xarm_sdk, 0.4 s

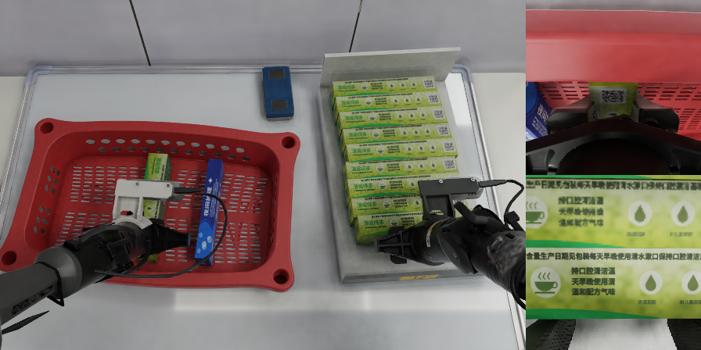R 259 -254 68, 28 -1 -96, 2 -100 2, 65. L 307 184 38, 44 -5 -89, 10 100 -1, 26. Camera 7 0 868, 43 -1 -90, -3 -100 0
right.set_servo_cartesian([259.3, -254.3, 67.9, 179.0, -16.2, 1.6])
right.set_gripper_position(553)
left.set_servo_cartesian([306.6, 184.5, 38.2, -179.7, 26.6, 174.5])
left.set_gripper_position(224)

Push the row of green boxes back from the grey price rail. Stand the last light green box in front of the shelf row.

right.set_servo_cartesian([263.6, -250.5, 78.2, 180.1, -18.6, 1.1])
right.set_gripper_position(557)
left.set_servo_cartesian([303.6, 187.3, 64.0, -179.7, 26.0, 174.5])
left.set_gripper_position(88)
